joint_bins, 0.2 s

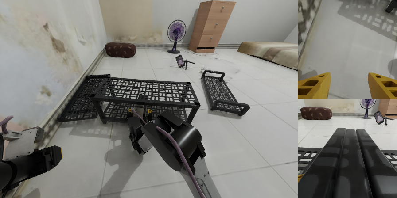R joints 40 136 63 70 47 -1, 482 22 87, 99 -13 -4, -13 -99 4, 93. L joints 37 47 45 -55 9 13, 189 330 177, 53 21 -82, 36 -93 0, 47. Camera 59 -2 547, 76 -5 -65, -4 -100 3

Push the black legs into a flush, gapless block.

127 127 130 123 127 130 254 128 128 128 128 128 128 126
